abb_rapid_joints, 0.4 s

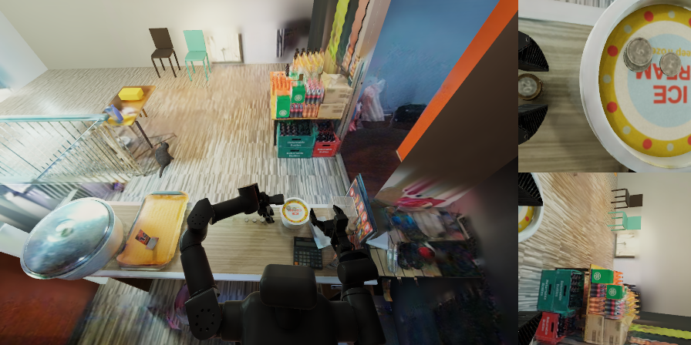R joints 2 -8 -11 -159 -21 77 0, 478 -222 219, 96 14 -25, 15 -99 1, 105. L joints -98 26 -107 -87 53 44 -42, 506 24 41, 0 -34 -94, -100 0 0, 37. Camera -42 60 1149, 62 3 -78, 1 -100 -3
T_ROB_R: MoveAbsJ [1.7,-8.4,-11.0,-159.1,-20.9,76.8,0.0], vmax, fine, tool0;
T_ROB_R: g_MoveTo 105.2;
T_ROB_L: MoveAbsJ [-98.4,26.1,-107.1,-86.9,52.6,44.2,-42.4], vmax, fine, tool0;
T_ROB_L: g_MoveTo 36.5;

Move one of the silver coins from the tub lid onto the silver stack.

T_ROB_L: MoveAbsJ [-99.3,26.3,-106.7,-87.4,53.0,44.8,-42.9], vmax, fine, tool0;
T_ROB_L: g_MoveTo 36.8;
